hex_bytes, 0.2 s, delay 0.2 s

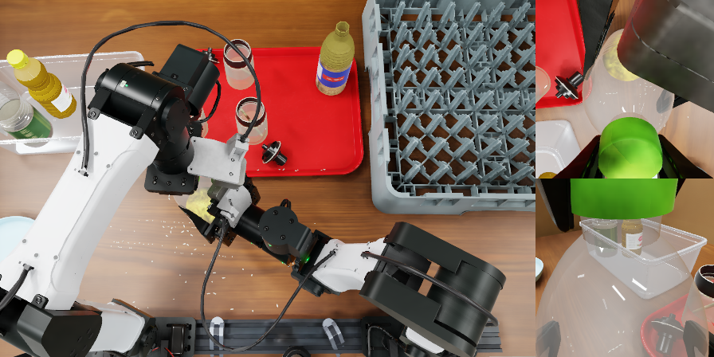R -129 736 218, -84 11 53, 53 0 85, 75. L -139 659 220, -2 100 0, -7 0 -100, 32. Camera 889, -2 95 31, 100 2 0

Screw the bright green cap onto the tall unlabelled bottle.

8008008008068007FAA1C7FD7F77FE80A81CB2BAF4
